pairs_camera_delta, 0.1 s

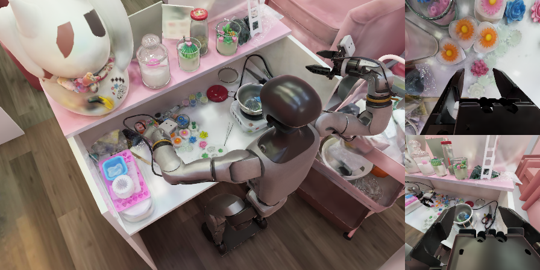R 367 -244 956, -78 -30 55, 59 -65 48, 82. L -139 53 1124, 16 32 94, 85 44 -29, 51. Camera 1005, 1 -54 -84

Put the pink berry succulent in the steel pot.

R: position x=+0 y=+0 z=+0 | L: position x=+0 y=+6 z=+7 rotation rx=-0.3 ry=+0.1 rz=+0.2 grip=+1
